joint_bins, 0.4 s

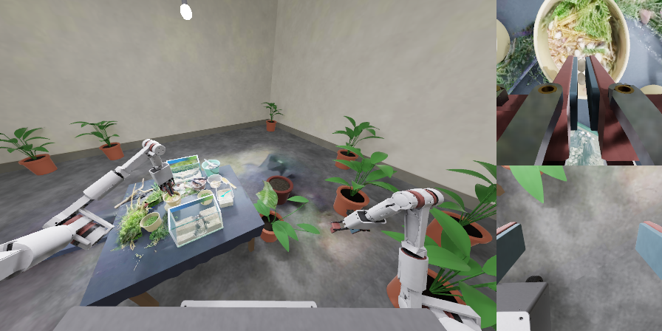R joints 124 -68 -83 -119 28 136 9, 462 -408 137, 31 1 -95, -2 -100 -2, 78. L joints -140 -63 129 -83 -45 107 -92, 686 448 143, 8 3 -100, 87 -49 5, 6. Torso joints 215. Base. Camera 106 1 716, 84 0 -55, 0 -100 0

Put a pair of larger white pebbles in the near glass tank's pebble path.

128 128 128 128 128 128 128 255 118 101 87 133 149 171 167 7 128 128 128 128
